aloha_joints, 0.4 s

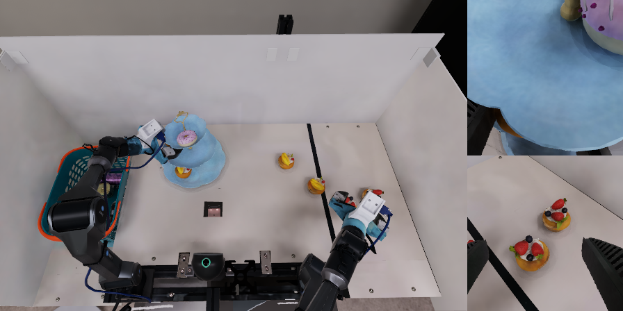R joints -40 34 -22 -3 28 5, 183 -438 164, 62 -53 -58, -65 -76 0, 93. L joints 7 101 -69 -65 49 105, 447 177 150, 51 -62 -59, -81 -58 -10, 64. Camera -93 -30 935, 52 -1 -85, -2 -100 1
[0.117, 1.764, -1.205, -1.135, 0.853, 1.835, 0.68, -0.692, 0.596, -0.386, -0.054, 0.486, 0.081, 0.99]

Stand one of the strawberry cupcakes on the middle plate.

[0.125, 1.797, -1.150, -1.277, 0.859, 1.960, 0.42, -0.692, 0.596, -0.386, -0.054, 0.486, 0.081, 1.00]
